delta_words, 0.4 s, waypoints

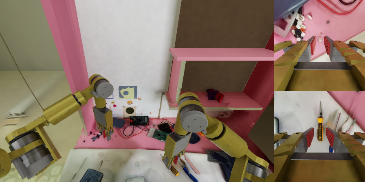R 158 588 325, 0 100 1, 85 0 53, 34. L -166 601 481, 0 100 0, 81 0 -59, 23. Base. Camera 629, 0 53 85, 100 0 0

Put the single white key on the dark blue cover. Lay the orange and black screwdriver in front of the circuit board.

R down 2 open 2 L left 1 down 5 near 1 tipaway 0 open 1 B500500500
